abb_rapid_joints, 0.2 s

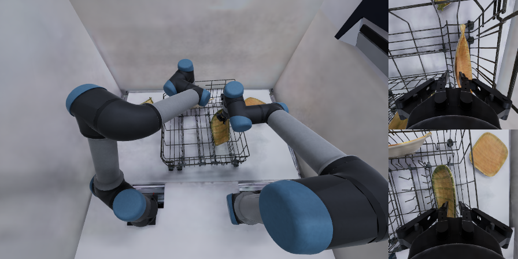R joints -174 -97 124 -124 -97 11, 413 -156 193, 13 -11 -98, -10 -99 10, 30. L joints -214 -66 93 -122 -93 -120, 601 49 143, 4 -8 -100, 100 -7 4, 31. Camera -93 39 934, 53 -1 -85, -2 -100 -1
T_ROB_R: MoveAbsJ [-173.7,-97.2,123.7,-123.6,-97.2,11.2], vmax, fine, tool0;
T_ROB_R: g_MoveTo 29.9;
T_ROB_L: MoveAbsJ [-213.7,-65.7,93.1,-121.5,-92.7,-119.6], vmax, fine, tool0;
T_ROB_L: g_MoveTo 31.3;

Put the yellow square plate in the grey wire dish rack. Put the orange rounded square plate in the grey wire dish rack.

T_ROB_R: MoveAbsJ [-173.7,-97.6,123.4,-122.9,-97.1,11.3], vmax, fine, tool0;
T_ROB_R: g_MoveTo 44.9;
T_ROB_L: MoveAbsJ [-213.5,-66.3,93.0,-121.0,-92.7,-119.3], vmax, fine, tool0;
T_ROB_L: g_MoveTo 45.0;
